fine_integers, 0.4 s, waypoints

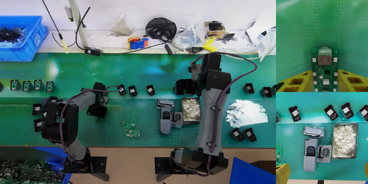R 270 -269 312, 46 2 -89, 2 -100 -2, 94. L 265 188 30, 2 2 -100, -27 -96 -3, 30. Camera -139 -31 918, 54 0 -84, 1 -100 1
26983,-26860,31181,-30310,-249,-7443,9440,26473,18757,2988,-30876,4180,-287,2965

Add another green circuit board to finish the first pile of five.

26981,-26854,31185,-30307,-250,-7442,9440,26279,18812,2656,-30926,4186,-97,2438
